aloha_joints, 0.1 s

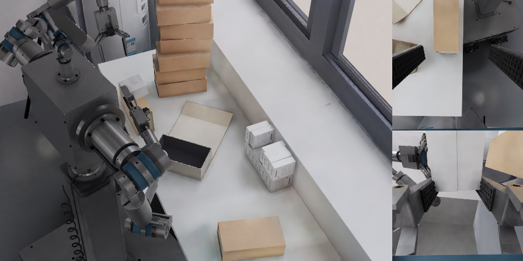R joints 104 -97 -127 -68 105 41 -19, 321 232 208, 23 97 4, 10 2 -100, 50. L joints -127 -46 112 -112 -82 113 59, 388 397 242, -8 -34 -94, -97 26 -1, 92. Camera -545 -1304 1840, 43 53 -73, 78 -63 0
[-2.220, -0.796, 1.957, -1.948, -1.425, 1.969, 1.025, 0.99, 1.808, -1.691, -2.208, -1.180, 1.829, 0.711, -0.337, 0.54]

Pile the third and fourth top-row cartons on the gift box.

[-2.222, -0.807, 1.974, -1.951, -1.418, 1.970, 1.013, 1.00, 1.762, -1.686, -2.254, -1.154, 1.906, 0.625, -0.366, 0.47]
